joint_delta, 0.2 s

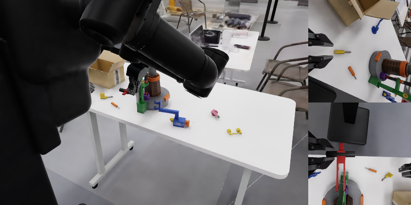R joints -48 -31 78 -133 21 87 74, 293 -13 180, -3 26 -97, 99 11 0, 16. L joints 100 103 42 -99 59 -14 -5, 348 320 65, 49 -51 -71, -72 -69 0, 23. Camera -345 -555 631, 70 48 -52, 56 -83 -1

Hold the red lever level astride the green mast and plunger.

R509503498505534494524484 L508505499506500492501501
